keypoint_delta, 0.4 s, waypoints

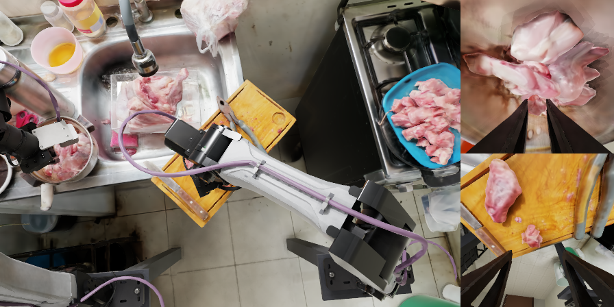R -23 688 100, 1 100 -1, 91 -1 41, 75. L -448 713 153, 1 100 -2, 54 -2 -84, 25. Camera 769, -1 98 22, 100 1 0

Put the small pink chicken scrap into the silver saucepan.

R495512496505500503496500498 L500500500505500491493500509
